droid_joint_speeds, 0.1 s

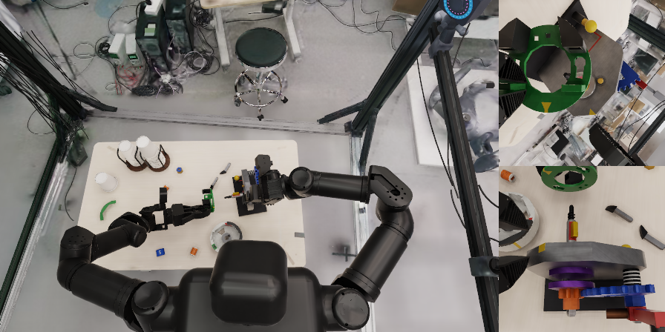R joints 87 -139 -74 -116 -162 18 -51, 357 -1 172, 4 36 -93, 13 -93 -35, 28. L joints 114 111 58 -94 89 -19 -47, 339 175 86, 19 -95 -24, -74 -30 61, 7. Camera 48 -5 1288, 38 0 -93, 0 -100 -1

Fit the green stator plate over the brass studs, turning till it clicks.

[0.03, 0.00, -0.03, 0.00, 0.01, 0.01, -0.02, 0.70, 0.47, 0.58, 0.12, 0.61, 0.50, -0.55, -0.60, 1.00]
